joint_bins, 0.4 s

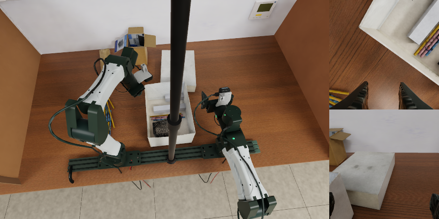R joints 6 0 0 -5 0 4, 240 -217 188, 99 12 -8, 12 -99 -5, 93. L joints -19 88 75 -66 6 36, 285 134 177, 14 -16 -98, -81 -59 -2, 32. Camera -190 34 890, 46 -3 -89, -9 -100 -2

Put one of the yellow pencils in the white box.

128 128 128 128 128 128 255 156 132 105 162 125 103 84
